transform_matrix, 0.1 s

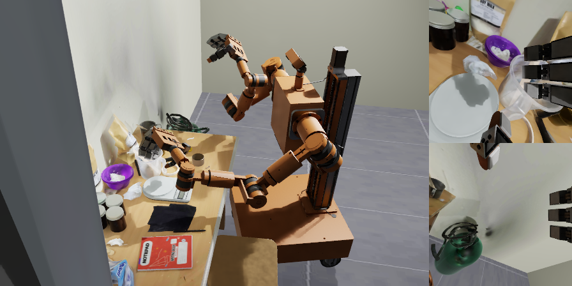R 379 -403 416, 77 -3 -64, 33 87 36, 114, tips -129 -30 147, -227 -162 111, -203 -195 109, -175 -220 96. L 686 149 113, 36 27 -89, 89 -40 24, 59, tips -134 56 131, -153 125 129, -128 151 129, -102 175 117. Camera 580 1623 1223, -9 -82 -56, -99 10 0
right matrix: -0.546 0.327 0.771 0.379 0.485 0.874 -0.027 -0.403 -0.683 0.359 -0.636 0.416; gripper: 0.114; thumb: -0.129 -0.030 0.147; index: -0.227 -0.162 0.111; middle: -0.203 -0.195 0.109; ring: -0.175 -0.220 0.096
left matrix: 0.291 0.886 0.362 0.686 0.875 -0.399 0.274 0.149 0.387 0.237 -0.891 0.113; gripper: 0.059; thumb: -0.134 0.056 0.131; index: -0.153 0.125 0.129; middle: -0.128 0.151 0.129; ring: -0.102 0.175 0.117

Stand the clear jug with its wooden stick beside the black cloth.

right matrix: -0.546 0.328 0.771 0.379 0.486 0.873 -0.027 -0.403 -0.682 0.360 -0.637 0.416; index: -0.226 -0.162 0.111; middle: -0.203 -0.194 0.109
left matrix: 0.291 0.885 0.363 0.687 0.875 -0.399 0.272 0.148 0.386 0.238 -0.891 0.112; gripper: 0.049; thumb: -0.134 0.058 0.130; index: -0.145 0.117 0.129; middle: -0.119 0.143 0.128; ring: -0.094 0.166 0.116
